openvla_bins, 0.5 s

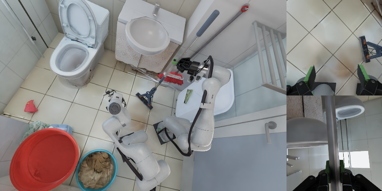R 218 -233 919, -85 -36 39, -52 72 -46, 21. L -228 60 1082, -20 -4 98, 85 -51 15, 88. Camera 1599, 24 -36 -90

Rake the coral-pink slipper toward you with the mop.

91 154 106 144 113 82 0 133 128 119 124 151 93 255
